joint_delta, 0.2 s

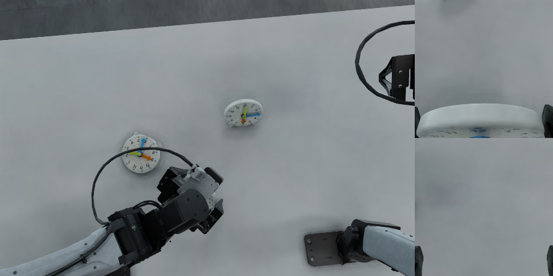R joints -13 77 98 -83 -6 -12, 277 -345 302, 47 0 -88, 1 -100 0, 98. L joints -68 74 30 -7 -15 -16, 156 24 61, 47 -48 -74, -73 -69 -2, 97. Camera 55 20 802, 28 -3 -96, -10 -100 0

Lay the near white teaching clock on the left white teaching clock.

R500500500500500500501 L500512483517508494501
